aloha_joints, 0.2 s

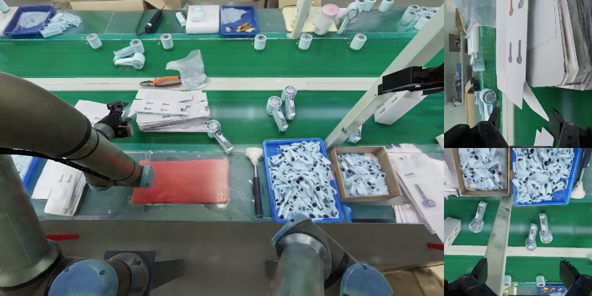R joints 45 -127 110 -96 -70 -41, 379 -367 438, 49 0 -87, -1 100 -1, 88. L joints 86 -52 136 -236 -89 -90, 590 402 84, 87 -4 -49, -49 2 -87, 62. Camera 72 -5 767, 46 2 -89, 1 -100 -1
[1.494, -0.904, 2.378, -4.120, -1.548, -1.572, 0.71, 0.786, -2.211, 1.923, -1.682, -1.228, -0.714, 1.00]

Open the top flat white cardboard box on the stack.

[1.509, -0.911, 2.345, -4.049, -1.584, -1.554, 1.00, 0.786, -2.211, 1.923, -1.682, -1.228, -0.714, 1.00]
